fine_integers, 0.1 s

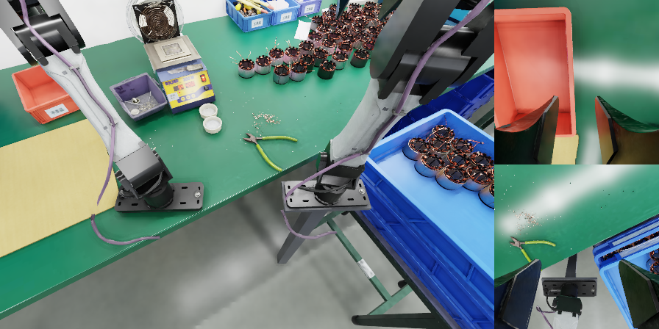R 271 -243 310, 47 1 -88, -1 -100 -2, 87. L 410 538 128, 39 25 -89, 55 -83 0, 40. Camera -253 17 544, 54 -4 -84, -4 -100 2
27075,-24258,30953,-30334,232,-7500,8700,41039,53823,12838,-28022,-8435,-6859,3972

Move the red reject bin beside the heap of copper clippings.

27073,-24257,30954,-30333,233,-7500,8700,40701,53933,12550,-28050,-8609,-6574,3944
